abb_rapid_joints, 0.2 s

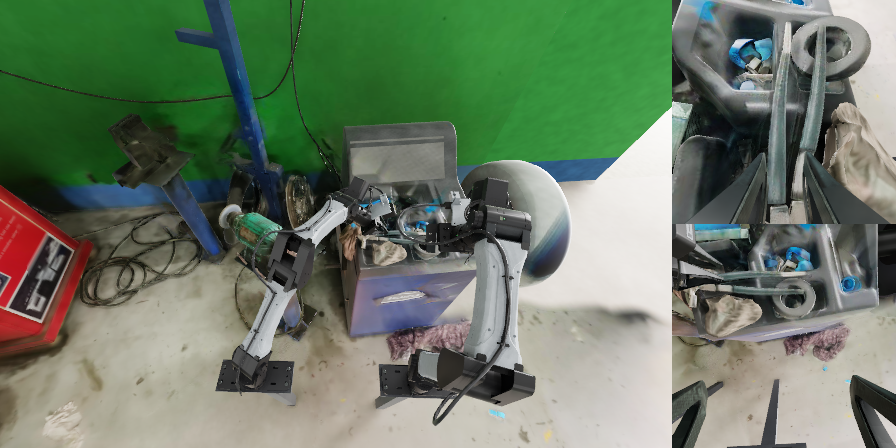R joints -13 76 97 -84 -6 -12, 272 -277 1110, 47 0 -88, -1 -100 0, 98. L joints -30 140 126 -43 39 41, 452 -157 925, 5 -76 -65, -99 -10 3, 27. Camera -120 -1 1676, 62 1 -79, 3 -100 0
T_ROB_R: MoveAbsJ [-13.3,76.3,97.4,-83.6,-6.0,-11.5], vmax, fine, tool0;
T_ROB_R: g_MoveTo 98.2;
T_ROB_L: MoveAbsJ [-30.3,139.7,125.7,-42.9,39.3,41.2], vmax, fine, tool0;
T_ROB_L: g_MoveTo 26.8;

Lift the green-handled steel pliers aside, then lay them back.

T_ROB_L: MoveAbsJ [-31.1,143.5,133.1,-45.5,41.6,42.6], vmax, fine, tool0;
T_ROB_L: g_MoveTo 25.8;
